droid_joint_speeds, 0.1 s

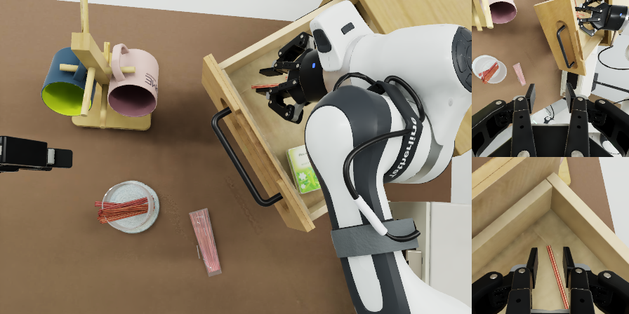R joints -13 36 21 -65 18 108 -81, 754 -245 261, 11 51 -86, 99 -15 3, 29. L joints -7 10 -15 -83 -42 106 -13, 595 32 423, 4 -72 -69, 4 -69 72, 45. Camera 553 -140 1010, 10 -8 -99, 5 -99 9

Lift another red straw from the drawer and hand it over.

[-0.01, -0.01, 0.00, -0.09, 0.01, 0.08, -0.04, 0.66, 0.00, 0.00, 0.00, 0.00, 0.00, 0.00, 0.00, 0.48]
